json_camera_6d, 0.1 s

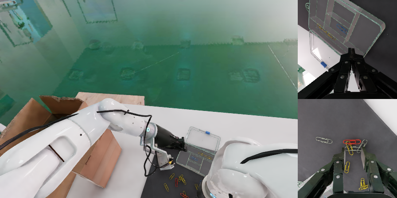R 195 372 555, 12 64 76, -92 36 -16, 29. L 160 221 680, 67 45 59, -74 38 56, 0. Camera 713, -12 -64 -76
{"right": {"position": [0.195, 0.372, 0.555], "rotation": [0.379, 0.675, -0.633, -0.917, 0.364, -0.160], "gripper": 0.029}, "left": {"position": [0.160, 0.221, 0.680], "rotation": [-0.024, 0.812, -0.583, -0.741, 0.376, 0.556], "gripper": 0.000}}

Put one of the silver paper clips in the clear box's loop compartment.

{"right": {"position": [0.193, 0.359, 0.542], "rotation": [0.379, 0.673, -0.635, -0.918, 0.358, -0.168], "gripper": 0.000}, "left": {"position": [0.159, 0.223, 0.681], "rotation": [-0.025, 0.813, -0.582, -0.744, 0.374, 0.554], "gripper": 0.000}}
